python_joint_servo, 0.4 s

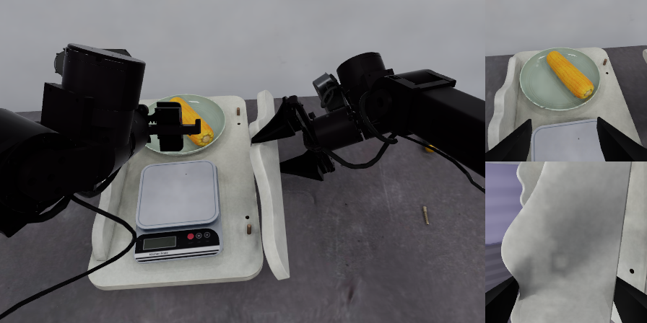R joints 15 118 103 -44 -54 36, 436 -54 204, 9 86 -50, -5 -49 -87, 75. L joints -32 90 87 -31 -25 -15, 430 126 293, 84 -6 -53, -6 -100 0, 50. Camera 67 12 605, 66 -4 -75, -6 -100 0
right.servo_j([0.255, 2.056, 1.805, -0.772, -0.948, 0.621])
right.gripper.move(0.075)
left.servo_j([-0.560, 1.571, 1.519, -0.533, -0.433, -0.263])
left.gripper.move(0.050)

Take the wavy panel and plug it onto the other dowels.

right.servo_j([0.311, 2.124, 1.766, -0.234, -1.103, 1.007])
right.gripper.move(0.035)
left.servo_j([-0.645, 1.635, 1.657, -0.633, -0.517, -0.318])
